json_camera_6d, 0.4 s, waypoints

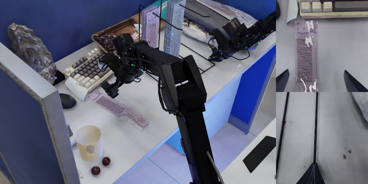R 307 -138 1338, -50 30 81, 75 -32 58, 4. L -70 -16 1117, -34 42 84, 64 -56 53, 87. Camera 843, 0 -72 -70
{"right": {"position": [0.307, -0.138, 1.338], "rotation": [-0.434, -0.899, 0.068, 0.751, -0.319, 0.579], "gripper": 0.004}, "left": {"position": [-0.070, -0.016, 1.117], "rotation": [-0.690, -0.720, 0.075, 0.638, -0.557, 0.532], "gripper": 0.087}}

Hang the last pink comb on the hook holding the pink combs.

{"right": {"position": [0.308, -0.138, 1.338], "rotation": [-0.433, -0.899, 0.068, 0.752, -0.319, 0.577], "gripper": 0.000}, "left": {"position": [-0.092, 0.005, 1.113], "rotation": [-0.753, -0.607, 0.254, 0.623, -0.535, 0.570], "gripper": 0.088}}
